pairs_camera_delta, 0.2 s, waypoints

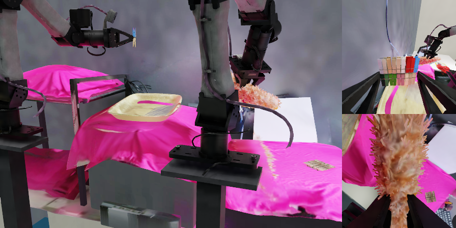R 213 -69 960, -11 80 59, 97 -5 25, 21. L -147 -276 1176, 100 -1 2, 2 22 -98, 72. Camera 591, 0 -97 -23

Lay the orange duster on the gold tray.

R: position x=-25 y=-3 z=+9 rotation rx=-1.1 ry=+5.6 rz=+0.7 grip=-8 | L: position x=+0 y=-1 z=-1 rotation rx=+0.1 ry=-0.2 rz=+0.4 grip=-6
